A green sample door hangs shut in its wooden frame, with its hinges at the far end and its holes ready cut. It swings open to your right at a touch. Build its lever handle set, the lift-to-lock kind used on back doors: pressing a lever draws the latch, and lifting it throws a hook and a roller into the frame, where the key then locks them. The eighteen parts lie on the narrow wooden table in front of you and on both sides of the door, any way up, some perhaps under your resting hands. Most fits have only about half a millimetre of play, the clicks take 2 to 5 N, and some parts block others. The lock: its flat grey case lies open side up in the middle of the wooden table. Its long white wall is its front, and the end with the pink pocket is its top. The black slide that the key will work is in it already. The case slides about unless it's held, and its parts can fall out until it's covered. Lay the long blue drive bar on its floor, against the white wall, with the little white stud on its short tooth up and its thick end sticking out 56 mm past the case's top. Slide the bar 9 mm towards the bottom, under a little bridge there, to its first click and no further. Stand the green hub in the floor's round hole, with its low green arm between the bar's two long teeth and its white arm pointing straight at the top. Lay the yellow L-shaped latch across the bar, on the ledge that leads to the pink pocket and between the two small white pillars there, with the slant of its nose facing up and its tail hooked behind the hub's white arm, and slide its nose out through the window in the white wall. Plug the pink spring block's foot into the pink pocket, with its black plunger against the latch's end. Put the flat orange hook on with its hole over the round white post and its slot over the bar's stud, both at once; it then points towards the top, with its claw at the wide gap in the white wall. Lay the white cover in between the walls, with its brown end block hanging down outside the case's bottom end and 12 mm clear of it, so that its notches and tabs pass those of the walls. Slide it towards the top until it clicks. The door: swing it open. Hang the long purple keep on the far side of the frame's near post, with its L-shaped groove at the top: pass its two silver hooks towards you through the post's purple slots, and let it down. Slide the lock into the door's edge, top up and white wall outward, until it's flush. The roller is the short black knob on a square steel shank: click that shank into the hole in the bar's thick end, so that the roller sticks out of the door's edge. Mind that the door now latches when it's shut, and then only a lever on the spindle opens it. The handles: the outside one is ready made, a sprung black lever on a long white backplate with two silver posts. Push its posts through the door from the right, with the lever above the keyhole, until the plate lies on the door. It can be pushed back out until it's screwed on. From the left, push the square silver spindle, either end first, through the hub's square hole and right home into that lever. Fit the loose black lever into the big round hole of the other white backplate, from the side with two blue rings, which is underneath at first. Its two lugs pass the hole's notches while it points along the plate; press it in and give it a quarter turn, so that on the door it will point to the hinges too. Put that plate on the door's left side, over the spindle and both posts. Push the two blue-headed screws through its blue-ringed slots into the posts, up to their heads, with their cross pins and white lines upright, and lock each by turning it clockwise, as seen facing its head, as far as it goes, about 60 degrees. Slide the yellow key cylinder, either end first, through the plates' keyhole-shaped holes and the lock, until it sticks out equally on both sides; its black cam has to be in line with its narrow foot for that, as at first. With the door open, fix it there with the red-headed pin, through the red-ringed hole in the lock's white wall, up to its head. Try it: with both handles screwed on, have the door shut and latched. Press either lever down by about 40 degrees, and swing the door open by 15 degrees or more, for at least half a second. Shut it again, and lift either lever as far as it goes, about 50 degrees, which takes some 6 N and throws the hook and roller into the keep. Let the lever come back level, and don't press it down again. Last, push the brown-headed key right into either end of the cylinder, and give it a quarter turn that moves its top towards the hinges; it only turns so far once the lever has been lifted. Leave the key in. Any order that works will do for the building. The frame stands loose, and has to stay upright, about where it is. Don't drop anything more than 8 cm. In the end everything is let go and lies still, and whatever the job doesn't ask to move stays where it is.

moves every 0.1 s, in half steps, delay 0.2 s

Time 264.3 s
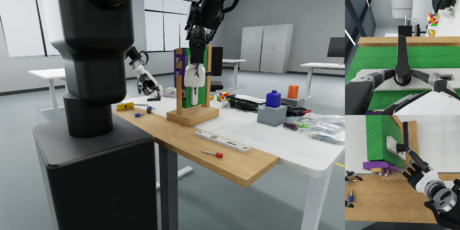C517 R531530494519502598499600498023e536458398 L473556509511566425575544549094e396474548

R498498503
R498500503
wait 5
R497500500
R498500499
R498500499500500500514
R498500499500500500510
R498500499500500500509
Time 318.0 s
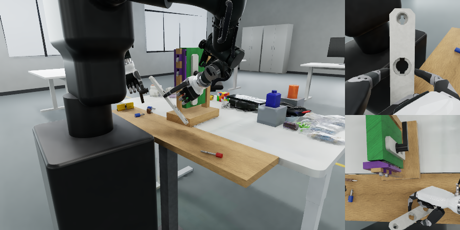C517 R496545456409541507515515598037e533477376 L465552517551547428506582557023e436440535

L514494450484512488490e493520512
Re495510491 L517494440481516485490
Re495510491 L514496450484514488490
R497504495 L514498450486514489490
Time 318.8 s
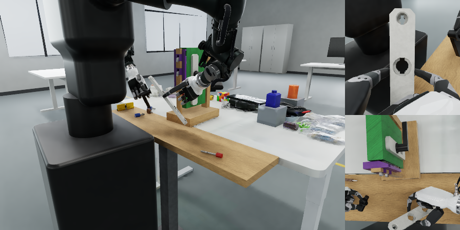C517 R495545457409540507514515598037e533478376 L471550495539518410533589532023e437450538

L512502449484514488490
L512504449484514488490e504546501
L515508438481516485490
Re495510491 L515506448483512489490
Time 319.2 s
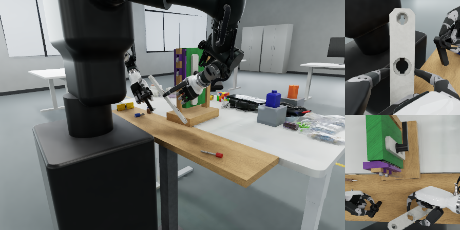C517 R495545457409541507514515598037e533478375 L474550484530504405544588518023e440458537

Re495510491 L514508447483514489490
R498504496 L518510438481518485490
L514508447484514488490e501556493
R502498504 L513508454487512490490e494552495
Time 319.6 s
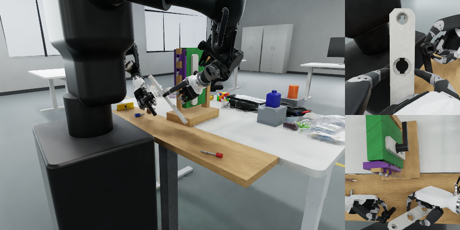C517 R495545456409540507514515598037e532479375 L477552472518490402553585501023e442468536

R503498502 L517506460487510490490
L517504460487510490490
L513504467489508491490
L508502481494504495490e491528498
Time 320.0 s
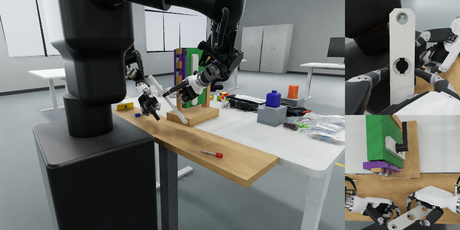C517 R495544457409540507514515598037e532479374 L480553463508479402559580488023e443478533

L510496490e488514506
L515490497498500499490
Re495508493 L515490497
Re495510491 L514492498
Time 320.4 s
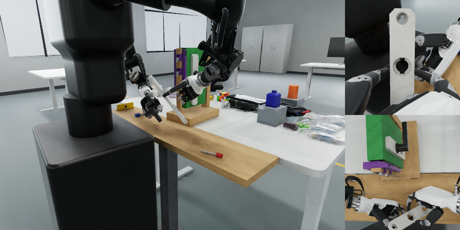C517 R495545457409541507514515598037e532480374 L482553459504475403561578483023e443483532

R497504498 L513490500
L511490499
L511490499498502499490e495502503
L511492496e495504503
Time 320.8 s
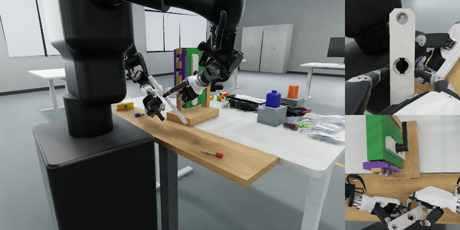C517 R495545456409541507514515598037e531481374 L484551459504475403561577483023e443482532

L507496501
hold
hold
hold
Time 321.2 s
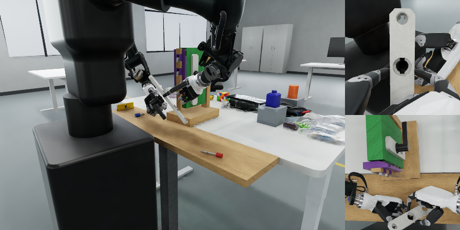C517 R495545457409541507514515598037e531481373 L486550458503475403561577482023e443482532

L504496498498504499490
L507492498497508498490
L511490499497510495490
L508492499498506496490
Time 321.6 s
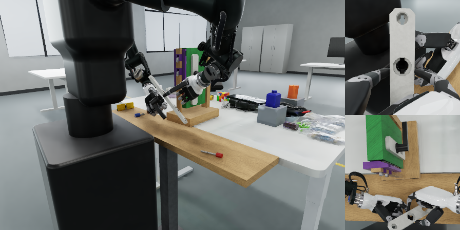C517 R495545457409541507514515598037e531481373 L486549458501473404561577480023e443483532

L507496501
L506496499
L506496499
L507494501e493504505
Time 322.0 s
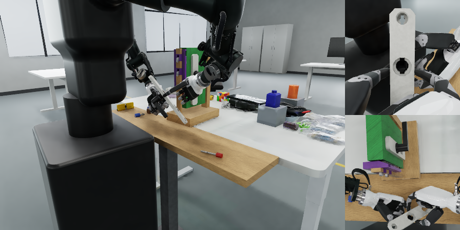C517 R495545457409541507514515598037e531481373 L487548458498472404562575477023e444483531

L507494501e492504507
L512492501
L513490500
L500500500500500500490
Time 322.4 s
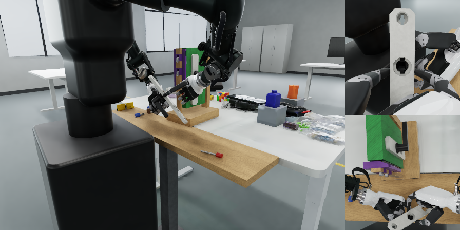C517 R495545457409541507514515598037e531481373 L488548458497473404561576477023e443483531

L500500500500500500490
hold
L503498500
hold
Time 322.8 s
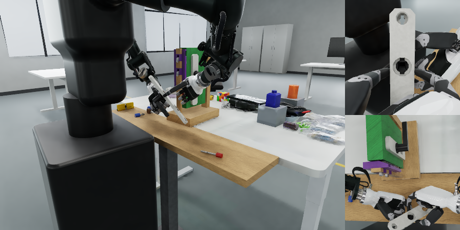C517 R495545457409541507514515598037e531481373 L489547458498473404562575477023e443483531

hold
L503498500
L503496500
L503496500
L504496498
L504496498
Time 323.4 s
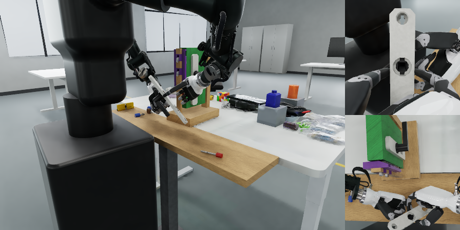C517 R495545457409541507514515598037e531481373 L489547458498472404562575477023e443483531

L504496498
L506494499
L506494499e492504504
L506494499e492506504
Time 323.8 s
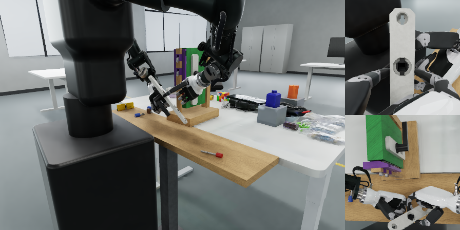C517 R495545457409541507514515598037e531481373 L489547458498472404561575477023e443483531

L507492501
L508492499
L510492500498498496490
L510492500
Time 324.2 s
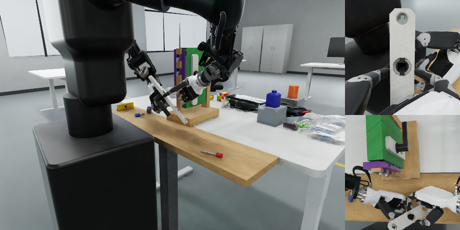C517 R495545457409541507514515598037e531481373 L489547458497473404561576477023e443483532

L508492499
L508492499
L508492499
L508492499
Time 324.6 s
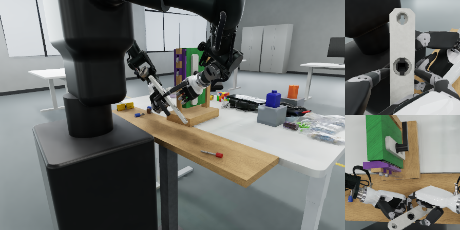C517 R495545457409541507514515598037e531481373 L490547458497473404562575477023e443483532

L508492499
L508492499
L508492499
R498500499494504501490 L508492499
R500500497490508500490 L508492499
R498498496487510500490 L507490498
R498498496487510500490 L507490498
R500500497486510499490 L507492498
R500500497484512500490 L508492499
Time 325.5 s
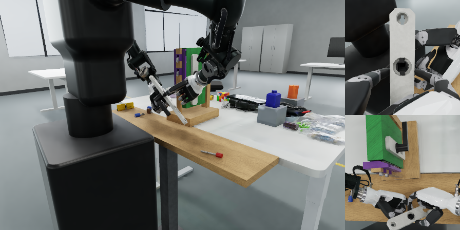C517 R495545457409541510520522595037e531479372 L490547458497473404562575477023e443483532

R498498496479516501490 L508492499
R498498496473520499490 L507490498
R498498496471522498490 L507490498
R497498495472522501490 L507490498
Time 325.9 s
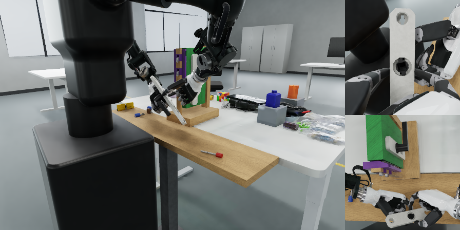C517 R495545457410542514531535589037e531477370 L490547458497473404562575477023e442483532

R497496495472522501490 L507490498e492506504
R498496496471520498490 L507490498e492508504
R497498498471520498490 L507492498
R495498496472520501490 L504492498
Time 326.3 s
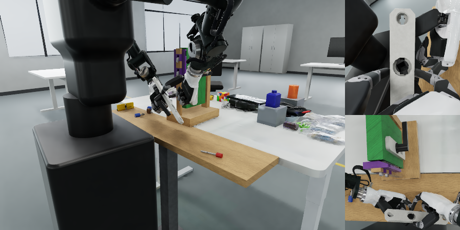C517 R495544456413546520545552573037e532473370 L490547458497473404562575477023e442484532

R494498498472520501490 L504492498
R494498498470520499490e516472541 L504494498
R496498499470520499490e517466549 L506494499
R497496500471518498490 L506492499
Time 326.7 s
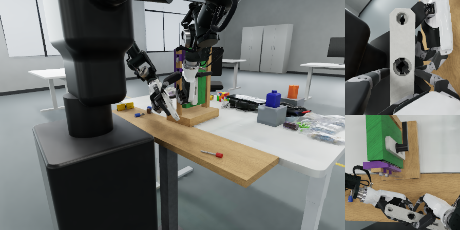C517 R495544456417550524555566552037e533471374 L490546458498473404562575477023e441484533

R496498502473520499490 L506494499
R494498501471520498490 L504494498
R496496502471518498490e500430584 L504492498
R496496502471516498490 L504492498
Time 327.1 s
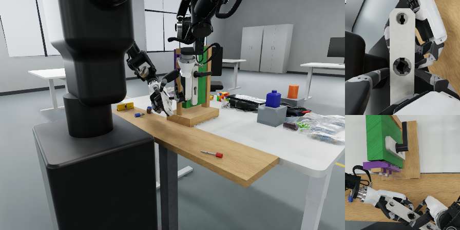C517 R495543456421555528561575526037e536462385 L490547458497473404562575478023e441484533

R498494503471518498490 L506492499
R496496502471518498490 L506492499
R498498503480512497490e479454562 L506494499
R498498503488504499490 L506494499
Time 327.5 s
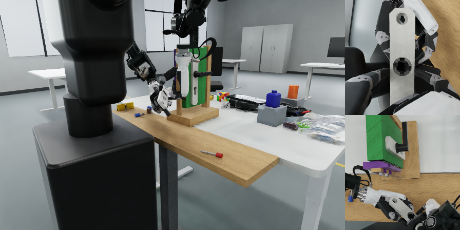C517 R494543456425561528563578500037e535451399 L490547458497473404562575477023e441484533

R498498503493504499490 L506494499
R497500500492506501490e485478529 L504494498e492508504
R496500502492506501490e481472534 L504494498e492508504
R498498503491502498490 L506492499
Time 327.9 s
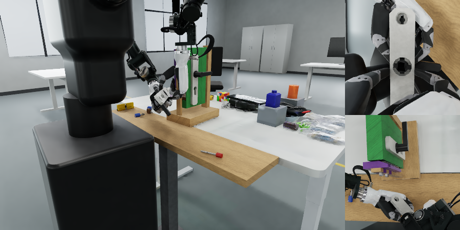C517 R494543456428564527563577488037e532445407 L490547458497473404562575477023e441484533

R496500502490504500490 L504494498
R494500501492506501490 L502494497
R494500501e485484522 L502494497
R497500500e486484517 L504494498
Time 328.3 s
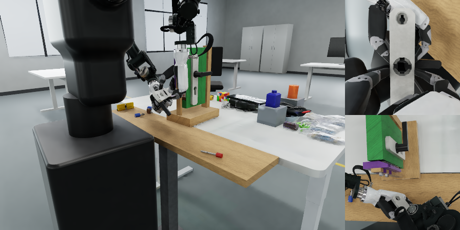C517 R494542456429566526563575481037e530442412 L490546458498473404562575478023e440485533

R496500502 L504494498
R496500502 L504494498
R497502500 L504494498
R497500500 L504494498
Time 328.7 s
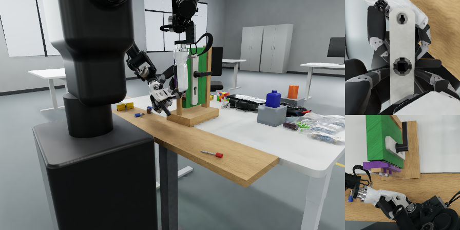C517 R494542456429566526563575479037e528440414 L490546458497473404562575478023e440485533

R496500502 L504494498
R494500501 L502494497
R496502499 L501496498
R496502499 L503500500500500500490
R496500499 L503500500500500500514
R496500499 L501498498500500500510
R496500499 L501498498500500500509
R496500499
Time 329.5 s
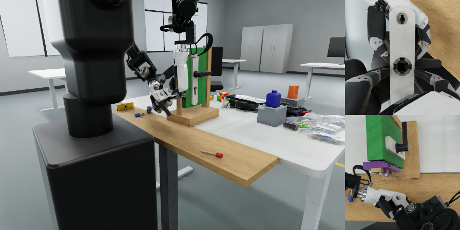C517 R494542456430566526563575479037e528440414 L490546458498473404562575478023e440485533

R496500499
R496500499
R496500499 L499500502500500500518
R496500499 L499502504500500500518
R496500499 L498504506500500500511
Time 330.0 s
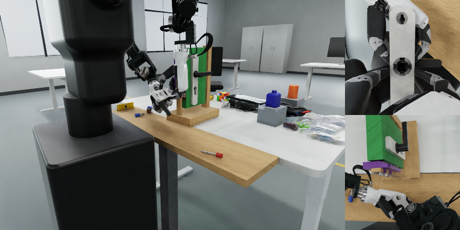C517 R494542456430566526563575479037e528440414 L491546458498473404562575478026e440485533

R494500501 L499506504502500501505
R494500501 L499506504
R496500499 L499506504
R496500499 L499506504
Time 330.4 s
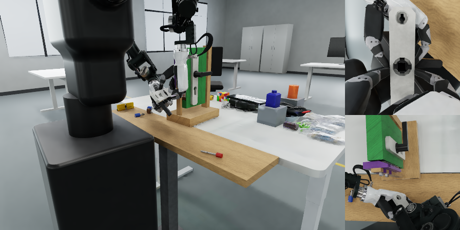C517 R494542456430566526563575479037e528440414 L491545458497472404562575477036e440485533

R496500499 L500506503
R496500499 L499506502
L496506502
L496504502
L497504500
L497504500
L497502500
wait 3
